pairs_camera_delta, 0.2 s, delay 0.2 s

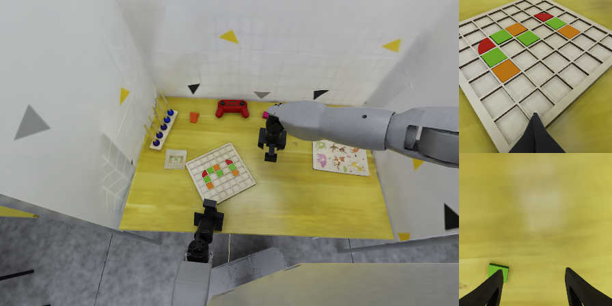R 169 -23 936, 6 46 89, -98 -12 13, 56. L -59 195 866, 18 -53 83, 98 19 -9, 0. Base. Head -17 64. Camera 886, -1 -44 -90

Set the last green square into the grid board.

R: position x=+30 y=-8 z=+10 rotation rx=+1.6 ry=+1.0 rz=+7.4 grip=+2 | L: position x=+0 y=+3 z=+0 rotation rx=-1.5 ry=-0.3 rz=+0.2 | head pan=+0.0 tilt=+0.1
